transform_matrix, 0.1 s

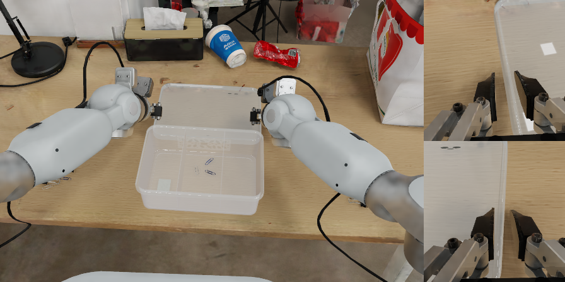R 828 -127 21, 67 9 -74, 4 -100 -8, 19. L 835 154 21, 66 -13 -74, -10 -99 8, 20. Camera 8 -15 865, 66 1 -75, 4 -100 1
right matrix: 0.741 0.044 0.670 0.828 -0.024 -0.995 0.093 -0.127 0.671 -0.085 -0.737 0.021; gripper: 0.019
left matrix: 0.744 -0.102 0.660 0.835 -0.022 -0.992 -0.128 0.154 0.668 0.081 -0.740 0.021; gripper: 0.020

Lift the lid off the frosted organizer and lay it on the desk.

right matrix: 0.748 0.045 0.662 0.822 -0.022 -0.995 0.093 -0.133 0.663 -0.084 -0.744 0.047; gripper: 0.027
left matrix: 0.746 -0.104 0.658 0.827 -0.020 -0.991 -0.134 0.158 0.666 0.087 -0.741 0.046; gripper: 0.027
